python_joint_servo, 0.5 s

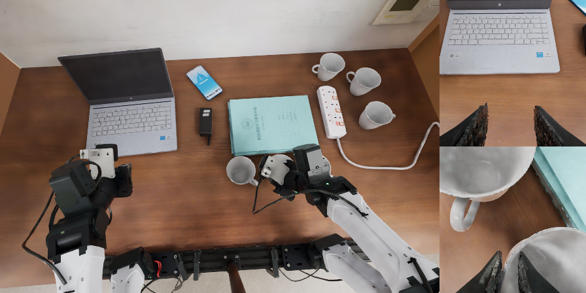R joints 12 67 28 -26 -17 -45, 233 -145 61, 34 38 -86, 86 -50 12, 13. L joints 15 48 38 -37 10 11, 257 287 174, 70 0 -71, 1 -100 1, 42. Camera 66 25 789, 36 -2 -93, -6 -100 -1
right.servo_j([0.215, 1.162, 0.496, -0.455, -0.295, -0.781])
right.gripper.move(0.013)
left.servo_j([0.267, 0.839, 0.668, -0.652, 0.179, 0.186])
left.gripper.move(0.042)

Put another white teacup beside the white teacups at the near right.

right.servo_j([0.212, 1.153, 0.485, -0.430, -0.280, -0.806])
right.gripper.move(0.000)
